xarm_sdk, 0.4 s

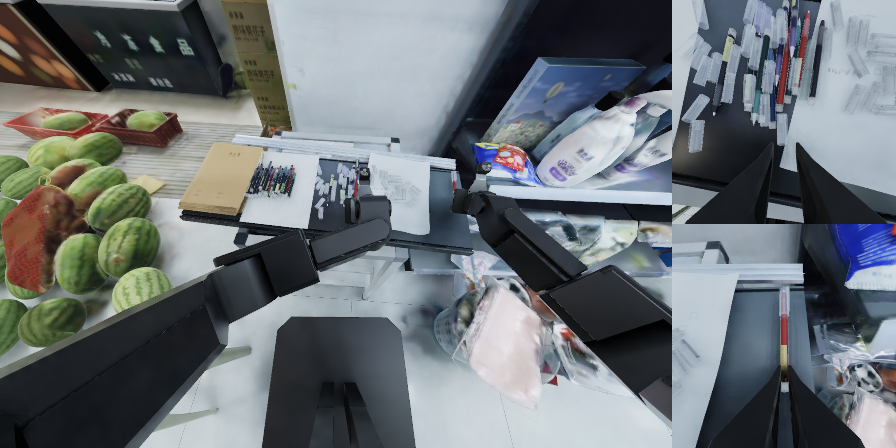R 596 -354 19, 68 -10 -73, -14 -99 0, 8. L 542 -46 24, 51 3 -86, 5 -100 0, 25. Base. Camera 219 26 531, 48 0 -88, 1 -100 1
right.set_servo_cartesian([596.2, -354.3, 18.9, 180.0, -43.0, -8.1])
right.set_gripper_position(68)
left.set_servo_cartesian([542.1, -45.8, 24.4, -179.7, -30.9, 2.7])
left.set_gripper_position(210)
base.move(0.0, 0.0, 0.0)

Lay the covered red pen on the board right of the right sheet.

right.set_servo_cartesian([607.3, -358.1, 9.5, 179.4, -40.4, -7.7])
right.set_gripper_position(29)
left.set_servo_cartesian([543.9, -45.6, 7.3, -179.7, -31.1, 4.0])
left.set_gripper_position(222)
